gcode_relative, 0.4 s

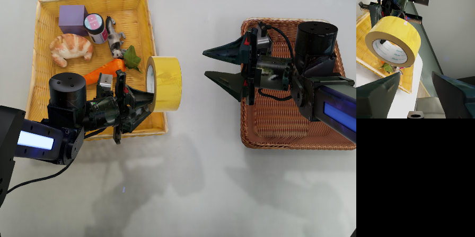R 416 -93 252, 28 93 -25, 46 10 88, 47. L 379 13 160, 29 -88 -38, -54 18 -82, 19. Camera 148 -24 897, 25 -1 -97, -4 -100 0

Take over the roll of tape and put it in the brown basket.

T1 G91 G1 X5.5 Y5.1 Z-1.2 A3.8 B2.4 C1.4 S45.8
T2 G91 G1 X-1.0 Y-11.7 Z-2.0 A-6.7 B0.4 C1.2 S0.0
